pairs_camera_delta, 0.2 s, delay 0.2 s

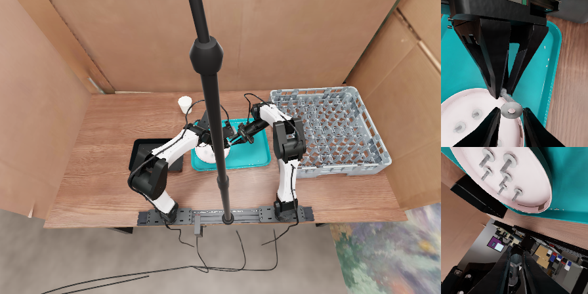R 58 -23 1007, -78 53 34, 60 79 15, 10. L 30 -13 975, 60 20 78, 34 81 -48, 20. Camera 989, -2 -49 -87

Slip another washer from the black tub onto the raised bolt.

R: position x=+0 y=-1 z=-2 rotation rx=+0.7 ry=-0.7 rz=+0.2 grip=-10 | L: position x=+2 y=-3 z=-2 rotation rx=+0.6 ry=+0.6 rz=+0.1 grip=-11
